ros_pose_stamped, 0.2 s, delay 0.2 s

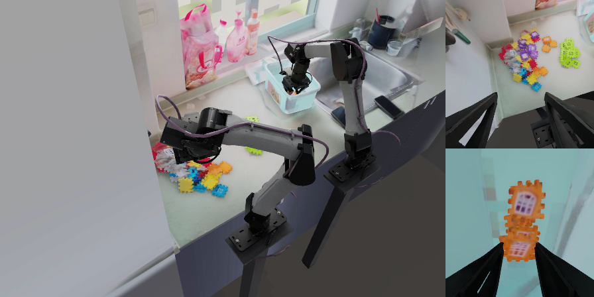R 425 -311 52, 10 0 -99, -18 -98 -2, 47. L 219 328 297, 58 -18 -79, -30 -95 0, 72. Camera -376 655 1093, 52 -38 -76, -58 -81 1
right_pose: {position: {x: 0.4248, y: -0.3108, z: 0.0522}, orientation: {x: -0.995, y: 0.090, z: -0.051, w: 0.006}}
right_gripper: {position: 0.0469}
left_pose: {position: {x: 0.2189, y: 0.3277, z: 0.2970}, orientation: {x: 0.936, y: -0.145, z: 0.318, w: 0.048}}
left_gripper: {position: 0.0717}

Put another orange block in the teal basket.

right_pose: {position: {x: 0.4276, y: -0.3189, z: 0.0445}, orientation: {x: -0.993, y: 0.103, z: -0.060, w: -0.005}}
right_gripper: {position: 0.0028}
left_pose: {position: {x: 0.2187, y: 0.3276, z: 0.2969}, orientation: {x: 0.936, y: -0.146, z: 0.318, w: 0.049}}
left_gripper: {position: 0.0716}
